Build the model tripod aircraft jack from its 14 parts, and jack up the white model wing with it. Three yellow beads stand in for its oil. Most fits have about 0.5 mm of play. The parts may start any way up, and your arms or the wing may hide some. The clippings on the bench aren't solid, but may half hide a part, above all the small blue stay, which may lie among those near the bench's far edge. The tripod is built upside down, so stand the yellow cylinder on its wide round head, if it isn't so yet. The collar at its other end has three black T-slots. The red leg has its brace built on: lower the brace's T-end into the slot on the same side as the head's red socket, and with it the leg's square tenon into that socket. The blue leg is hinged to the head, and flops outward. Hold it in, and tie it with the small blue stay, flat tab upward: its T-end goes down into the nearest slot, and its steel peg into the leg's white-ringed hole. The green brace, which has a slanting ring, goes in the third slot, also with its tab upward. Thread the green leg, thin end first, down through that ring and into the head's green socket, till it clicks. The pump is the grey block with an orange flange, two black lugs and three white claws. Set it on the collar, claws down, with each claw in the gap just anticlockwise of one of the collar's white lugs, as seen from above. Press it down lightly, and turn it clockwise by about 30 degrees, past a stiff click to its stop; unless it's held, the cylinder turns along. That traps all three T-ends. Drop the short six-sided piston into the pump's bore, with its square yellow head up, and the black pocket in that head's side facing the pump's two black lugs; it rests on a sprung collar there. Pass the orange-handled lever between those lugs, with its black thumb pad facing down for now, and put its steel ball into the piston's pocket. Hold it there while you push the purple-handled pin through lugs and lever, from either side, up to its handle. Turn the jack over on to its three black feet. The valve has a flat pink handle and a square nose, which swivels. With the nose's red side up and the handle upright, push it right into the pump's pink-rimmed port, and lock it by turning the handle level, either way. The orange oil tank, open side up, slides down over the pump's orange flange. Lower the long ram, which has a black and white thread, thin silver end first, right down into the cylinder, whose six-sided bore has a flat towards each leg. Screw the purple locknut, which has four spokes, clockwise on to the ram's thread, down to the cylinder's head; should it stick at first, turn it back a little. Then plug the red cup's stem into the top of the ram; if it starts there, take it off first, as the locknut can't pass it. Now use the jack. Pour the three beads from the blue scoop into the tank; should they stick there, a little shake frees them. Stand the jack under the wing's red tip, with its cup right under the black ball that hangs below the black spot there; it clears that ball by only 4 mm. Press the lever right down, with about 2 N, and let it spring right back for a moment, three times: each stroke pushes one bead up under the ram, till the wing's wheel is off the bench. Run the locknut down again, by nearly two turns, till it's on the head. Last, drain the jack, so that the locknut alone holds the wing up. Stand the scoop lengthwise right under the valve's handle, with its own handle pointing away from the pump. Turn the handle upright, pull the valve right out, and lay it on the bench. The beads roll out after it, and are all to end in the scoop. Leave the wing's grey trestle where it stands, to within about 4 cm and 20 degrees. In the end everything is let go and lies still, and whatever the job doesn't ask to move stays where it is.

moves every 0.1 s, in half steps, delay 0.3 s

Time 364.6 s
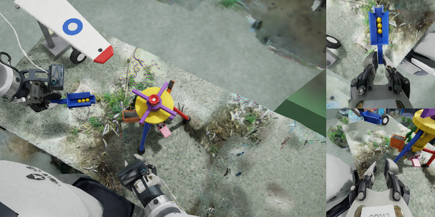C569 R477713293450535580585500553020e556629227 L425710333549587503511497401012e332609317

L540492477
L524494485500504500490
L520498491
L521500492
L520498493
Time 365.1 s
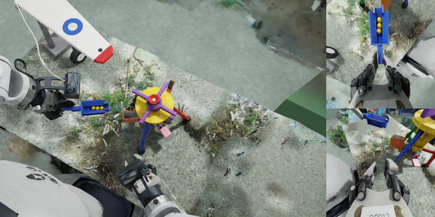C569 R477713293450535580585500553020e556629227 L436708327549587502509497400012e343603325

L517498496
L515498497
L515498497
L515498497
L514498495
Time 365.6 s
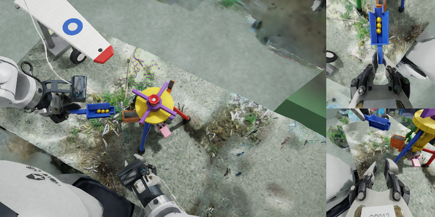C569 R477713293450535580585500553020e556629227 L440708325548587501509497400012e348602328

L510498497
L507498500
L504498502
L504498502
L503498500
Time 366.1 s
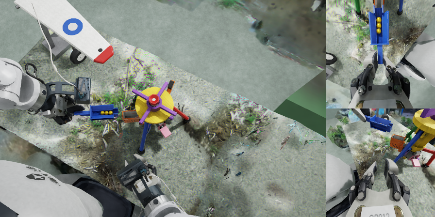C569 R477713293450535580585500553020e556629227 L442708324548587501508497400012e351602329

L501498502
L501500502
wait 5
L510506500
L519510499499502498490
L522514499
L523516501498500497490
L516498501499500508490
L506482501497500524490
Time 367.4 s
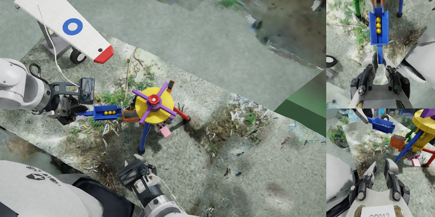C569 R477713293450535580585500553020e556629227 L445709324549587501508497400012e355602330

L512466504499502530490
L516462506501502529490
L516466506501502526490
L515472507500502524490
L513476505501500522490
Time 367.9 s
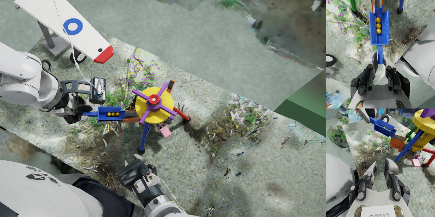C569 R477713293450535580585500553020e556629227 L447707323534594498509495401012e365598332

L513478505501500519490
L512480504500500517490
L512482504500500517490
L512482504501500519490
L513482505499500520490
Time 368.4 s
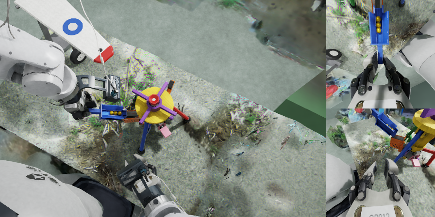C569 R477713293450535580585500553020e556629227 L450701324514599497509496401012e378592331

L515482504498502518490
L515484504500500517490
L508490501500500510490
L504496502
hold
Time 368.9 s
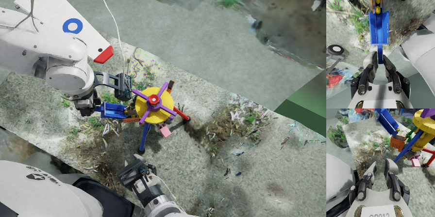C569 R477713293450535580585500553020e556629227 L452697324497600496509496401012e389590329

hold
hold
hold
hold
hold
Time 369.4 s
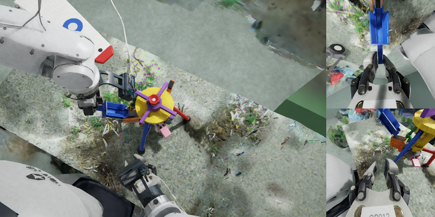C569 R477713293450535580585500553020e556629227 L453696324495600496509497400012e391589329

R484488499507510507513 L490516500502500482490
R468476496515520511513 L479532498504500460490
R485472489530518504509 L465544493502498452490
R515470490542512490500 L466550490502500447490
R573482500535498470500e486450546 L452548488501500446490
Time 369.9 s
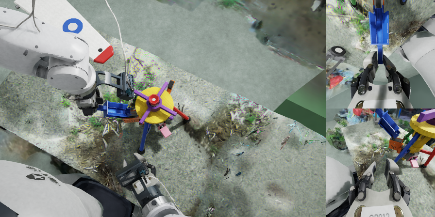C569 R476711294454530584587499549028e556631228 L453698325505600498509497400012e386591329

R604492505522480452500 L434544483499498447490
R637484528515478448500 L443518492498492460490
R639478541509476450500 L461494501495488472490e392544459
R632468558499474454500e463378492 L473478524501484463490
R623462570493474459500e456396497 L467480536501478453490
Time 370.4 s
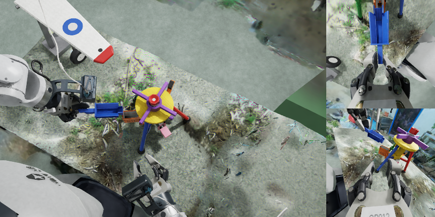C569 R489705293455514588583469547033e554627233 L444707325550586502507498400012e352602328

R597454595482474471500 L459492536499474450490
R574456612473472482500 L459494539499474447490
R527482611466470500500 L457498540499474447490
R496518601459470515500e479552591 L459498546499472447490
R477554561466472514500e494580578 L455506544500474448490
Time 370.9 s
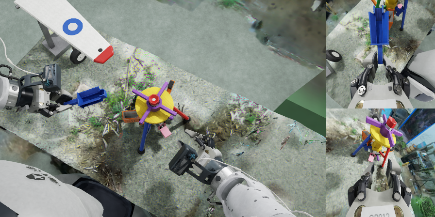C569 R516698310442538572557455569033e545603236 L435704331578562511519494402012e323621309

R480566531480476507500 L454514542501476450490
R487546506490486503500 L456520541500476451490
R495518503 L458520542500476451490
L469524532501482460490
L477528526501486470490e531576468
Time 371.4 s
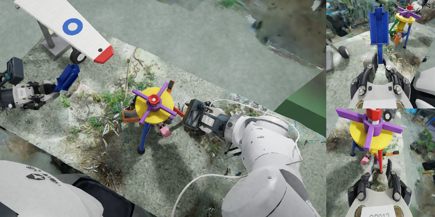C569 R515705326425549545540480589033e539611253 L425703342593519530534482408012e314646284

L489516515500492486490
L497506507
L502496503
L502496503
L501496502
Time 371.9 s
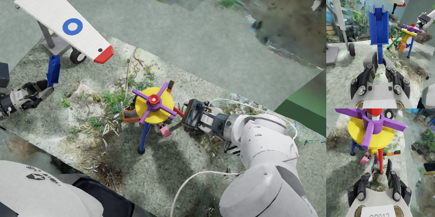C569 R515706326425549544539480590033e539614255 L418708348591495542539472412012e319662276

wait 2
R489506508500500500492
R479512515500498500492
R476514515500498500495
R482512513
R490508507
R492506506
R493506507
